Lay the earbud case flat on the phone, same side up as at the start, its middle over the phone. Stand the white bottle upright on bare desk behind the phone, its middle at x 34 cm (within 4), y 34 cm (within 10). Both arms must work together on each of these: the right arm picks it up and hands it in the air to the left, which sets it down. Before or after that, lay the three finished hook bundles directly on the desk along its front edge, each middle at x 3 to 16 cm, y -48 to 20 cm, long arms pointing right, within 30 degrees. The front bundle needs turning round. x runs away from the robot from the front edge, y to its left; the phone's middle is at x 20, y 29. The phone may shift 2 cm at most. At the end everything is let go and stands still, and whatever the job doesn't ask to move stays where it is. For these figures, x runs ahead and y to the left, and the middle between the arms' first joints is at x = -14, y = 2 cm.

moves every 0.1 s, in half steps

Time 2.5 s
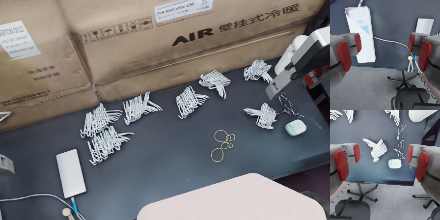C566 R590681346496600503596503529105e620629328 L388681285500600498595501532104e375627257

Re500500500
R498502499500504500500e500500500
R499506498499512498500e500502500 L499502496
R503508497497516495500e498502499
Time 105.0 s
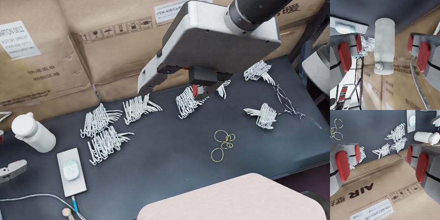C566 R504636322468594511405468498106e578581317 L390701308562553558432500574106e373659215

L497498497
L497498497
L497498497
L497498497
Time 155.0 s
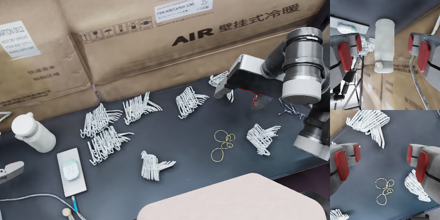C566 R558706350496598519594510469106e596653316 L389700306562554557432500574106e372659215

hold
hold
R500500500500502500500e500500500
R499500502499508502500e500500500
R499500504499516504500e500500500
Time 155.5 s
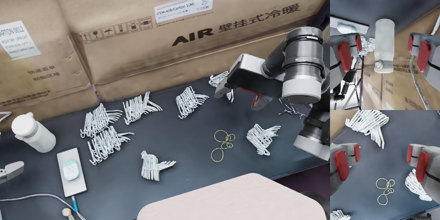C566 R558706351496598519593511465106e596653316 L389700306562554557432500574106e372659215

R498500506499522504500e501498502
R497500510498528506500e501496502
R499500512498536508500e503496503
R498502514497542510500e503496503
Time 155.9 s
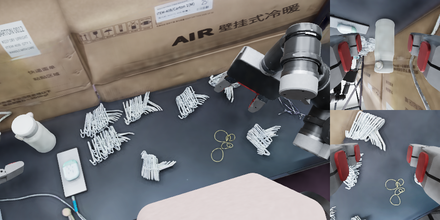C566 R558706353495598519581515444106e596652317 L389700306562554557432500574106e372659215

R497502516497546510500e503496503
R497500516497550512500e503494505
R497500518497552512500e503494505
R498502520495556511500e503494505
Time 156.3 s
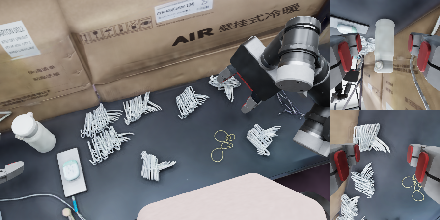C566 R557707356494598518553519417106e597651318 L389700306562554557432500574106e372659215

R498502520494558513500e503492505
R496500520496560513500e503494505
R496500520494560513500e503494505
R498500520494560513500e503492505
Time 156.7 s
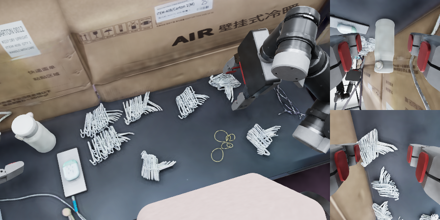C566 R556707361493598517509518402106e597649319 L389700306562554557432500574106e372659215

R498500520494560513500e505494506
R498500520494558513500e503494505
R498500520494558513500e503494503
R498502520494554513500e503494503
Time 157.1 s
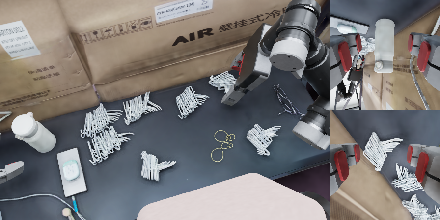C566 R556707365490598517465512407106e598648320 L389700306562554557432500574106e372659215

R499502518495550511500e503494503
R499500516493548510500e503494505
R500500515493544510500e501494504
R500500513495538509500e501496502
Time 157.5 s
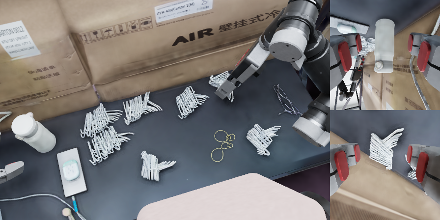C566 R555707368489598516437505422106e598647320 L389700306562554557432500574106e372659215

R499500512496532507500e501496502
R499500510496524505500e501496502
R500500506499518504500e501498502
R499500504499510502500e502500501
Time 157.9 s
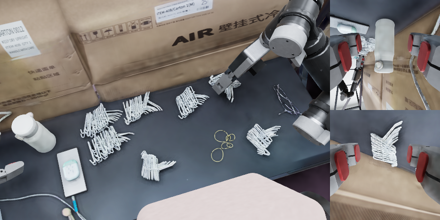C566 R555707370487598516423501436106e599646321 L389700306562554557432500574106e372659215

Re499498502
hold
hold
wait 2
R500508500500500500482
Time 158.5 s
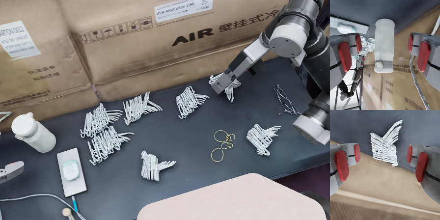C566 R555707370487598516422500437093e599647321 L389700306562554557432500574106e372659215

R498516501500500500482
R500512500500500500507
R500510500
R498516501
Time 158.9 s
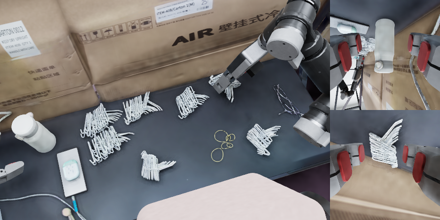C566 R555710370487598516422500437089e599648320 L389700306562554557432500574106e372659215

R498512501
R500512500
R499516502
R500512500
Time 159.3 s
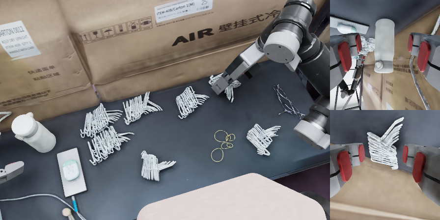C566 R554712371487598517422500437089e600649319 L389700306562554557432500574106e372659215

R498512501
R497516503
R500510500
R500510500
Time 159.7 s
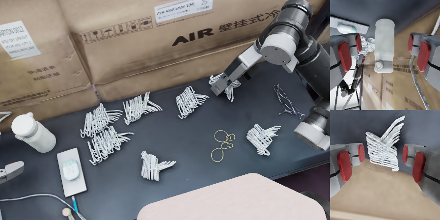C566 R554715371487598516422500437089e600650319 L389700306562554557432500574106e372659215

R499516504
R499512502
R500510500
R498512501
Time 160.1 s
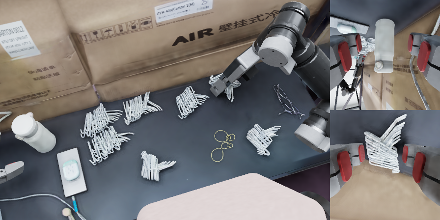C566 R553718371487598517422500437089e600651318 L389700306562554557432500574106e372659215

R499512502
R499508502
R500504500498500499460
R500500500498500499460
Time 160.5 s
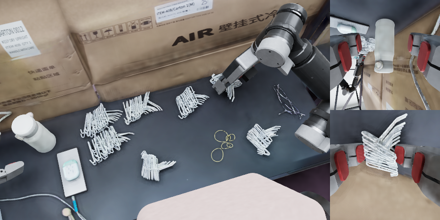C566 R554719372488598516422500437058e601651318 L389700306562554557432500574106e372659215

R500500500500500500460
R500500500500500500462
R500500500500500500468
R500500500500500500476
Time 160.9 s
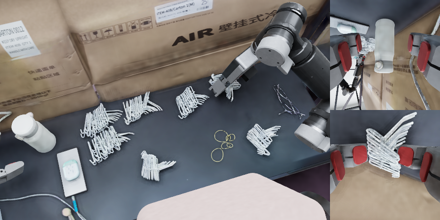C566 R554719371488598516422500437032e600651318 L389700306562554557432500574106e372659215

R499500502500500500477
R500500500500500500477
R500500500500500500477
hold
R501494498
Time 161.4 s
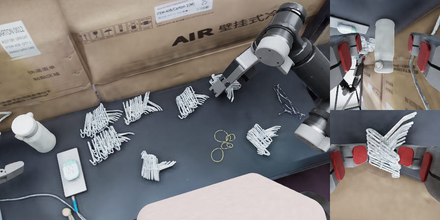C566 R554719371488598516422501437031e600651318 L389700306562554557432500574106e372659215

R501486496
R501482496
R501482496
R499482496
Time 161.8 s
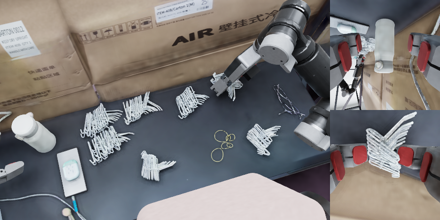C566 R554716371488598516422501437031e600650319 L389700306562554557432500574106e372659215

R499482496
R501480496
R501480496
R499490498
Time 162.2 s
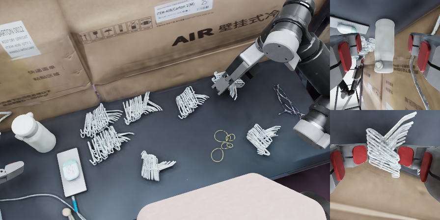C566 R555712370488598516422501437031e599649320 L389700306562554557432500574106e372659215

hold
hold
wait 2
R493498496500494500490e500498500
R473496484500480500490e495496503
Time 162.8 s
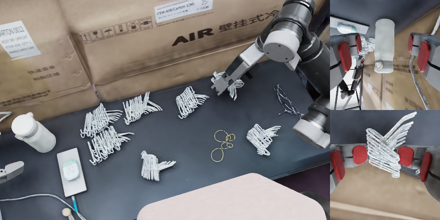C566 R553712369487598515425500434031e599648320 L389700306562554557432500574106e372659215

R447492466500460500490e491492504
R428490448502440501490e484488506
R416488430502426501490e482486505
R414488410502416501490e477482506
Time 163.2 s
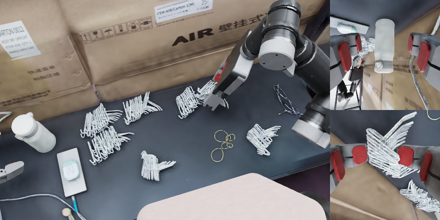C566 R538710356482598508464501407031e595645321 L389700306562554557432500574106e372659215

R416488394502410501490e475480507
R426490383502406499490e473478507
R442492377502404499490e472478504
R461494376500408500490e474478503
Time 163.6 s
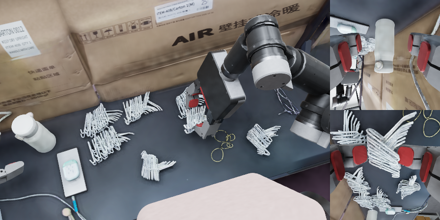C566 R523708331481598495533502406031e590641322 L389700306562554557432500574106e372659215

R476498383498416499490e476480503
R489500395499424498490e479480502
R500500413498438499490e481484501
R504500437498454499490e487490500
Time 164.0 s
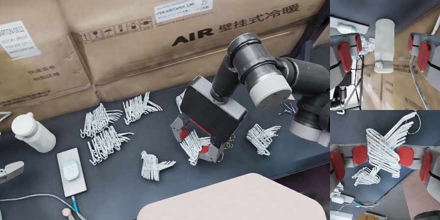C566 R521707310486598485576500435031e586638322 L389700306562554557432500574106e372659215

R502500463500474500490e492492500
R500500485500490500490e498496501
hold
hold
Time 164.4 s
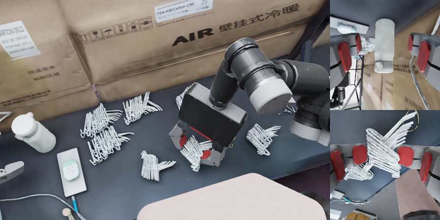C566 R521707307488598483581500441031e585637323 L389700306562554557432500574106e372659215

hold
hold
R502508501
R502516501
R502510501e489528482
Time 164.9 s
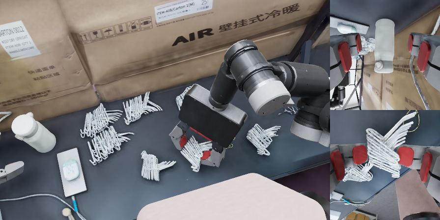C566 R522709307488598484581500441031e586639322 L389700306562554557432500574106e372659215

R500510500e484534477
R495516494
R499512498
R502512501
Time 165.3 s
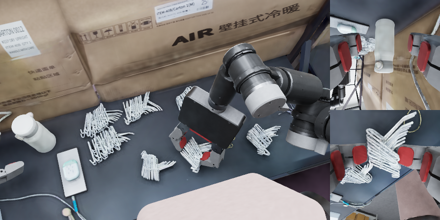C566 R521711307488598483581500441031e584643319 L389700306562554557432500574106e372659215

R500516500e488530476
R500512500e483532472
R498510493
R499516498
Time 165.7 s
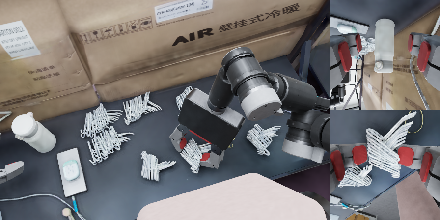C566 R522714307488598483581500441031e582648315 L389700306562554557432500574106e372659215

R500518500
R502518501e493522481
R502514501e490524476
R497512495
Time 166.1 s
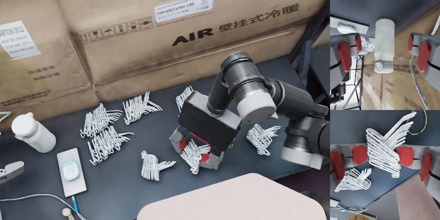C566 R522717307488598483581500441031e582651313 L389700306562554557432500574106e372659215

R499508498
R501504498
R500502500500500500540
R500502500500500500540e494506492
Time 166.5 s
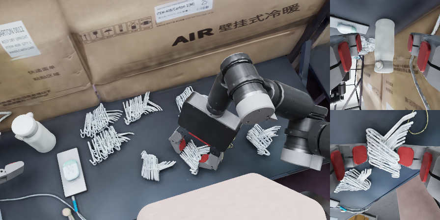C566 R521718307488598483581500441031e582652312 L389700306562554557432500574106e372659215

R500500500500500500540e494506492
R499500498500500500522
R502500501500500500520
R502500501500500500509
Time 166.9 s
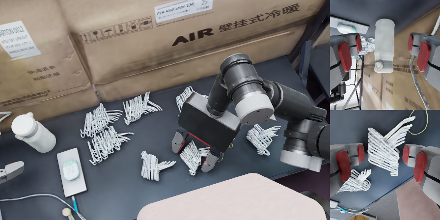C566 R522719307488598483581500441086e581652311 L389700306562554557432500574106e372659215

hold
hold
hold
hold
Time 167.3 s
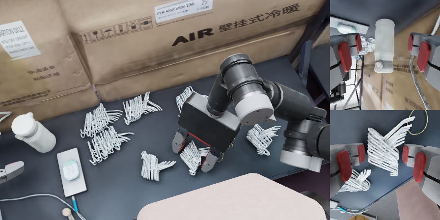C566 R522719307488598483581500441086e581653311 L389700306562554557432500574106e372659215

hold
hold
hold
hold
R499492502
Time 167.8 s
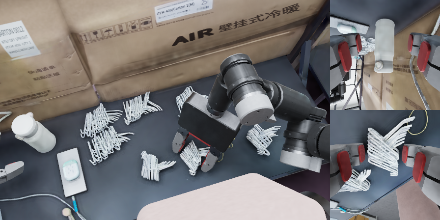C566 R522718307488598483581500441086e581652311 L389700306562554557432500574106e372659215

R501484504
R501482504
R501488502
R502488501
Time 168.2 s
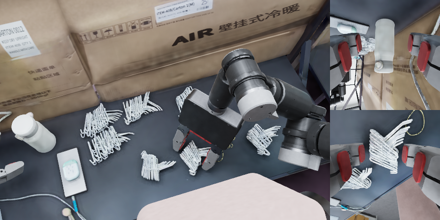C566 R522715308488598484581500441086e580651312 L389700306562554557432500574106e372659215

R501484502
R501482504
R501488502
R501488502500500500522
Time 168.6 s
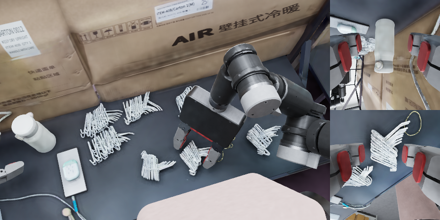C566 R522712308488598483581500441092e580649313 L389700306562554557432500574106e372659215

R501484502500500500522
R503480503500502500508
R501488502
R499488502
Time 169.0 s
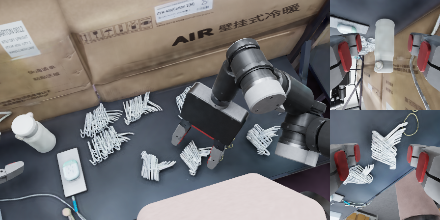C566 R523709309488598484581500441106e579648313 L389700306562554557432500574106e372659215

R501484502
R501482502
R501488502
R499496502
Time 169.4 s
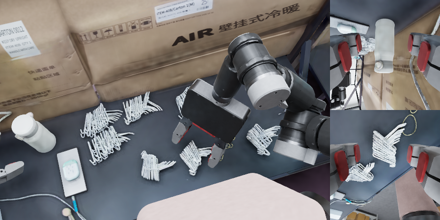C566 R523707309488598484581500441106e578646314 L389700306562554557432500574106e372659215

hold
hold
hold
hold
